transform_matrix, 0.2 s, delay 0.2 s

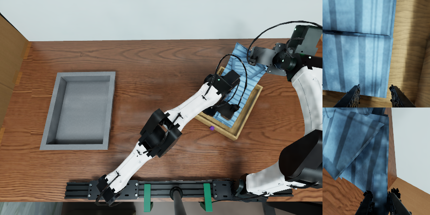R 479 -377 221, 64 -23 -73, 72 -15 68, 11. L 336 -161 48, 5 -14 -99, -84 53 -11, 26. Camera 64 35 799, 35 3 -94, 1 -100 -3
right matrix: 0.269 0.719 0.641 0.479 0.961 -0.152 -0.232 -0.377 -0.069 0.678 -0.732 0.221; gripper: 0.011
left matrix: -0.540 -0.840 0.047 0.336 -0.837 0.530 -0.136 -0.161 0.089 -0.113 -0.990 0.048; gripper: 0.026

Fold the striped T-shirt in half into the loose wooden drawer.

right matrix: 0.278 0.639 0.718 0.474 0.956 -0.109 -0.273 -0.375 -0.096 0.762 -0.641 0.217; gripper: 0.000
left matrix: -0.453 -0.884 0.114 0.333 -0.883 0.428 -0.191 -0.157 0.120 -0.187 -0.975 0.129; gripper: 0.027
